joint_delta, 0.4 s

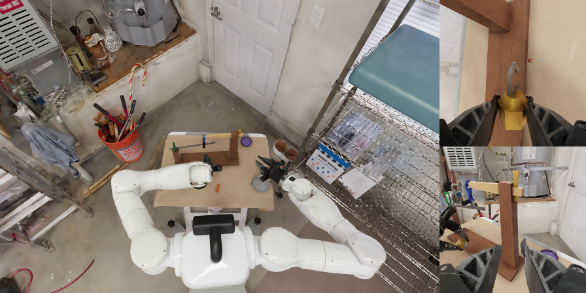R joints -9 10 -15 -123 73 -6 11, 433 -221 238, 75 59 -28, 62 -79 -1, 21. L joints 8 -57 16 -106 -47 59 5, 473 22 89, 56 -15 -81, -83 -9 -55, 32. Camera -99 3 1283, 50 -3 -86, -3 -100 2

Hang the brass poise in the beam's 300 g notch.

R500500500500500500500501 L617564410442372480758468
